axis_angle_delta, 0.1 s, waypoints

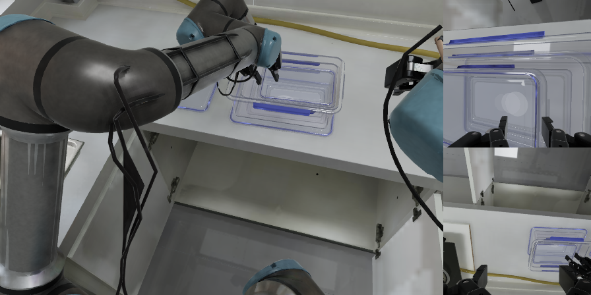R 374 -280 418, 50 -1 -87, 2 100 0, 88. L 701 -28 93, -2 -41 -91, 5 91 -41, 46. Camera -14 -72 813, 54 15 -83, 17 -98 -7

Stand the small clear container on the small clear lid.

right gripper: 8.8
left position: -0.1 0.0 -0.2; rotation: 0.92 0.36 -0.16 0.1
